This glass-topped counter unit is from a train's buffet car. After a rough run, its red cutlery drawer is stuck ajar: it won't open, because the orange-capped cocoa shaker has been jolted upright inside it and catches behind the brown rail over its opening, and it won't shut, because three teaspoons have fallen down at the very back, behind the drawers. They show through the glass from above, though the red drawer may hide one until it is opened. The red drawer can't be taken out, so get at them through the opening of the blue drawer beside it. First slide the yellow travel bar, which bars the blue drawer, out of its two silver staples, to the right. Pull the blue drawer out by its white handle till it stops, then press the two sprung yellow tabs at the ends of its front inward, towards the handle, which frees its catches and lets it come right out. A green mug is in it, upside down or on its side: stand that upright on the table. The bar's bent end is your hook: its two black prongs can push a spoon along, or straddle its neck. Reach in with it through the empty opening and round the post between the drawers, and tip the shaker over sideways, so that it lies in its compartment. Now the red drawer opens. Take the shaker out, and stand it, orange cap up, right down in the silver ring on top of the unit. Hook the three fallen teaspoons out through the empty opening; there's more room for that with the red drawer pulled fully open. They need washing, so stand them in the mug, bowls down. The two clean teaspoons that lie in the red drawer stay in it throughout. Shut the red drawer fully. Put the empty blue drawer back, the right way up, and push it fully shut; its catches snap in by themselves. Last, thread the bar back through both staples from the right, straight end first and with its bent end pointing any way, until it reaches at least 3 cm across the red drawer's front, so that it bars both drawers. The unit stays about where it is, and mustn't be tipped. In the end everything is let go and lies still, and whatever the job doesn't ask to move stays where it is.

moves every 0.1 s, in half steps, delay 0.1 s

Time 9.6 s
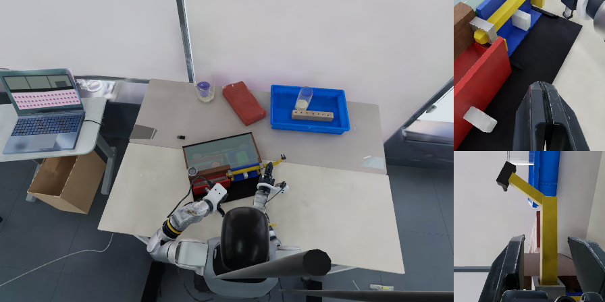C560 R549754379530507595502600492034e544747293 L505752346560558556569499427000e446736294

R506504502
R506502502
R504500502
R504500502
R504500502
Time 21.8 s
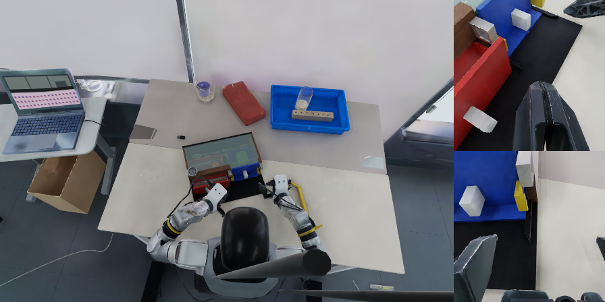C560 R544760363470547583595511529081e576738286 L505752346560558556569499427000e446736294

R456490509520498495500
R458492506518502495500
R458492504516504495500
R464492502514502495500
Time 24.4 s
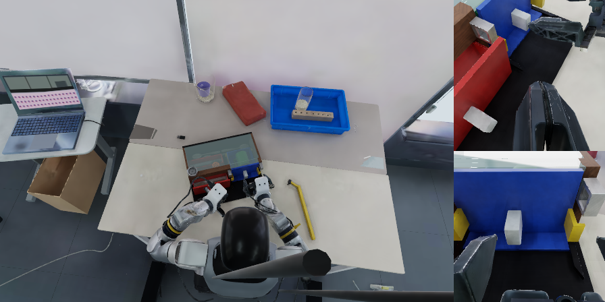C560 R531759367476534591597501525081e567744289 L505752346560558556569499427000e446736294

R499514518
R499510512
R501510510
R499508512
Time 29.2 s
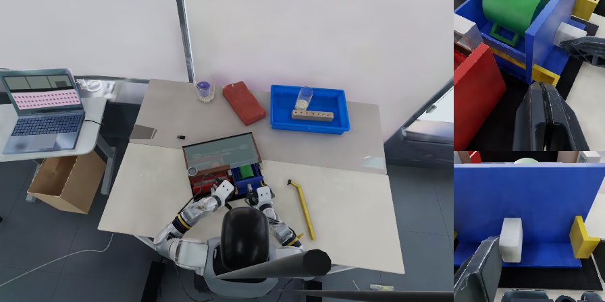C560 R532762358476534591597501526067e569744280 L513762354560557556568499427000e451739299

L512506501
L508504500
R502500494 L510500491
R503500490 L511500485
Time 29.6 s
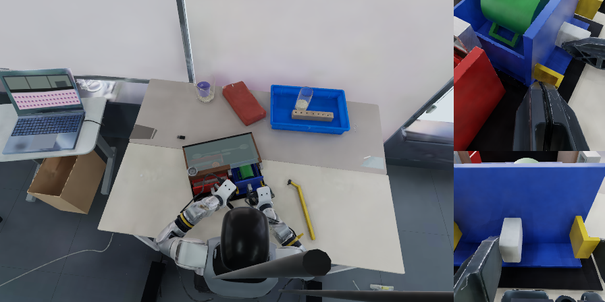C560 R533762358476534591597500526067e570744279 L513763355558559556569501428000e452739300

R505500484 L511498481
R505500484 L511496479
R503500490 L511496485
R502500496 L510496491
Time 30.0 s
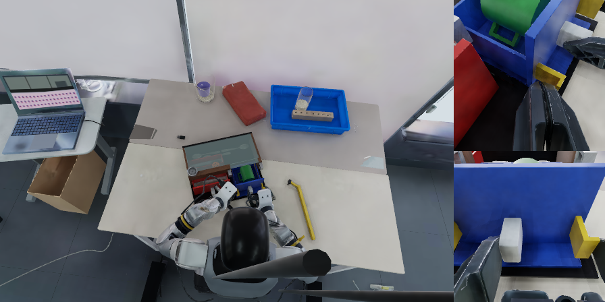C560 R533762355476534591597501526067e570743278 L514763352558559557569501428000e452740298

L493494488
L477490483
L473478482
L477472485
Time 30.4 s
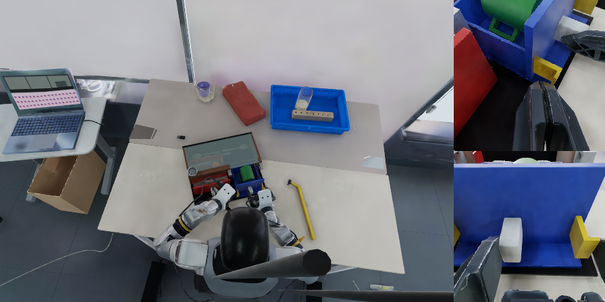C560 R533762355476534591597501526067e571743277 L512762350559559556569500427000e451739297

L487470487
L487478487
L487484489
L487488491
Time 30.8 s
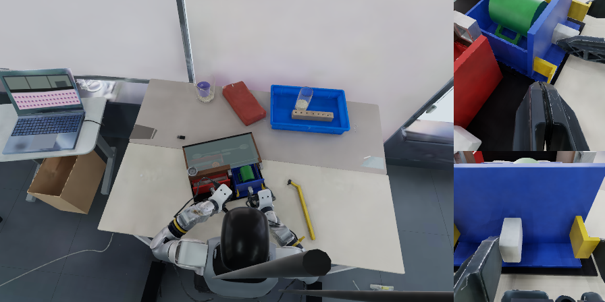C560 R533762355476534591597501526067e571743277 L510757348560557556568500427000e448738295

L489490491
L489490491
L489492491
L492496494
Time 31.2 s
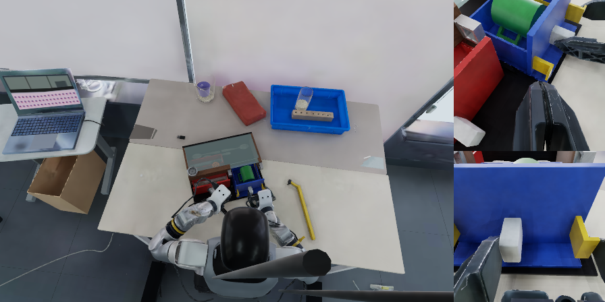C560 R533762355476534591597501526067e571743277 L508755347560557556568500427000e447737295

L494500496e490490501
L494504498e492492502
L498502498
hold
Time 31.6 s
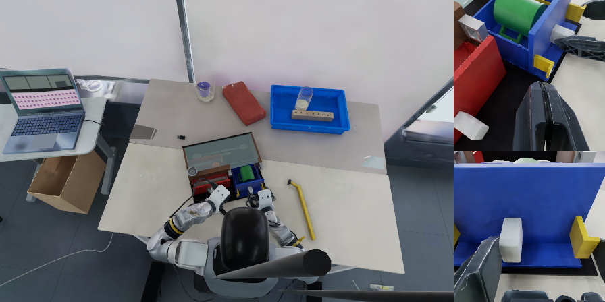C560 R533762355476534591597501526067e571743277 L508754346560557556568500427000e446736295

L498504498
L498504500
L498504500
hold
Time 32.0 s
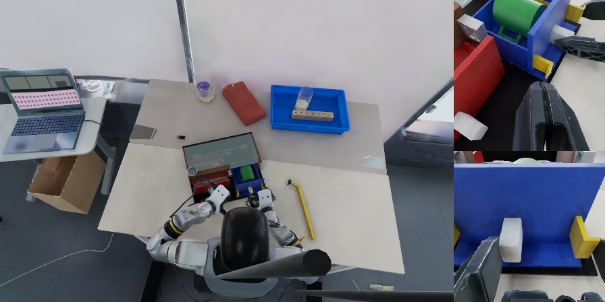C560 R533762355476534591597501526067e571743277 L508755346560558556569500427000e446736295

hold
hold
R507500476
R513502449
R516500433
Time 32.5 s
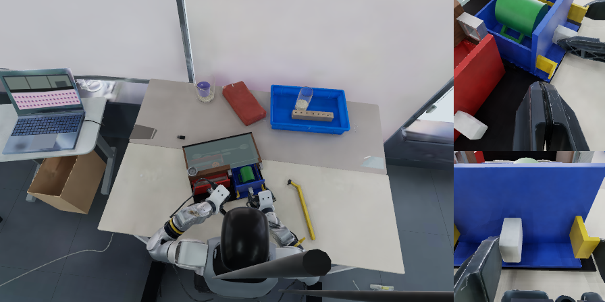C560 R534763353476534591597501526067e571742275 L508755346560558556568499427000e446736295

R516500431
R517480447
R516456463
R541454482502506502490
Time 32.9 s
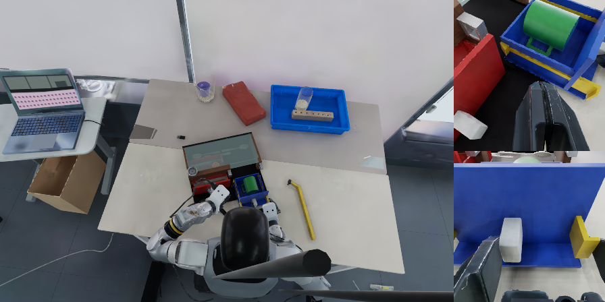C560 R537762341475536590596499527067e575737265 L508755346560558556569499427000e446736295

R566458496506512506490
R585462507510516505490
R573464518512518503490
R575466518512516503490
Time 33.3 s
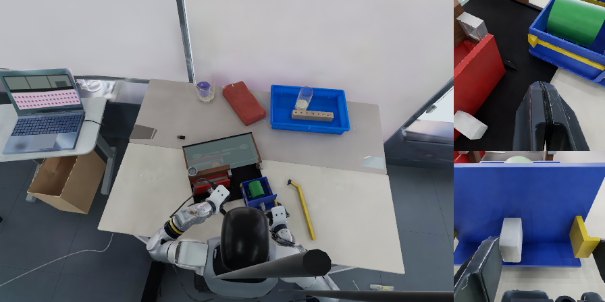C560 R550758339484537591598496519067e580730259 L508755346560558556569499427000e446736295

R556474505507506510490
R582476503506512506490
R559474509508508508490
R561472508508508508490
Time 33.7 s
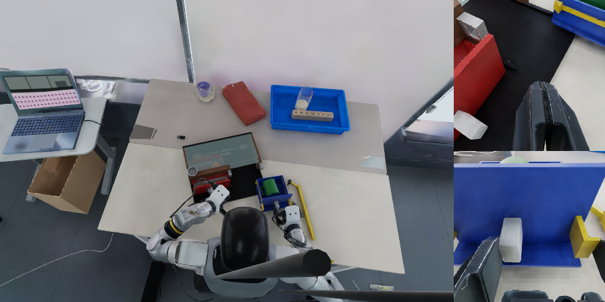C560 R559757338486538591599497516067e582725257 L508755346560558556569499427000e446736295

R568474506508510506490
R584474503506514506490
R564474506508512506490
R564476504510514505490
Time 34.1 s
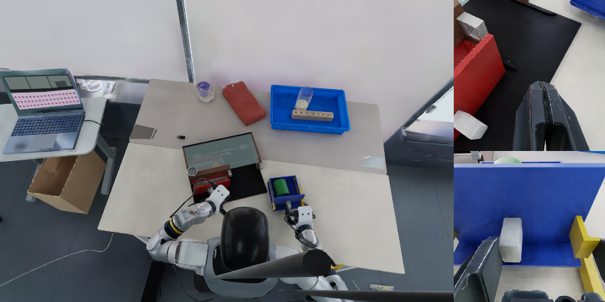C560 R572756337491538592599499510067e583721254 L508755346560558556569499427000e446736295

R572480500508518504490
R590484495508524504490
R570482498508518504490
R570484496510522503490
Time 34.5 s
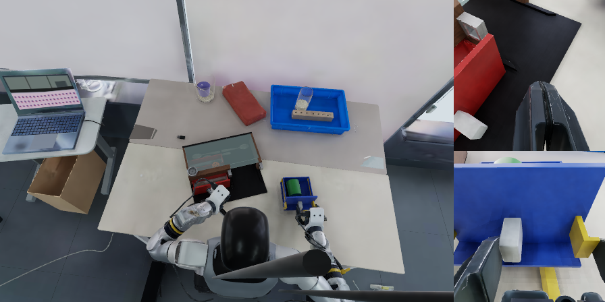C560 R584756335500538593600499500067e583719253 L508755346560558556569499427000e446736295

R576488490508526504490
R589494485508534504490
R593496481508536502490
R591496481510538501490
